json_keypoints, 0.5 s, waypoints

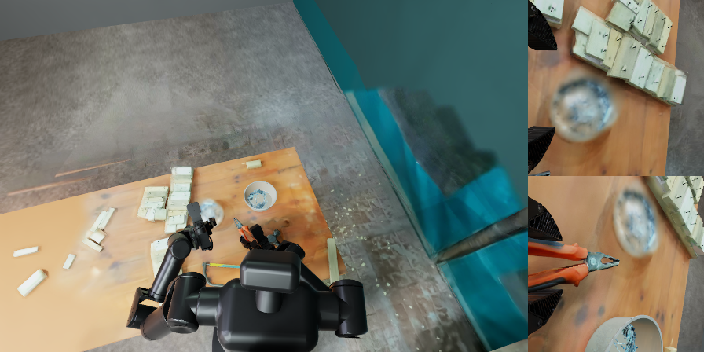R 405 91 55, 60 46 -65, 61 -79 0, 55. L 402 309 179, 55 24 -80, 40 -92 0, 85. Camera -129 28 1473, 53 0 -85, 3 -100 2
{"right": {"points": [333.0, 35.2, 133.5, 382.0, 120.5, 55.3, 428.0, 61.3, 55.5]}, "left": {"points": [336.8, 280.2, 275.1, 423.6, 260.9, 179.0, 381.4, 356.9, 178.8]}}

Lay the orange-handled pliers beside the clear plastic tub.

{"right": {"points": [370.7, -2.6, 195.9, 438.5, 61.4, 118.3, 457.0, 32.5, 118.3]}, "left": {"points": [336.9, 280.0, 274.9, 423.7, 260.7, 178.7, 381.3, 357.0, 178.7]}}
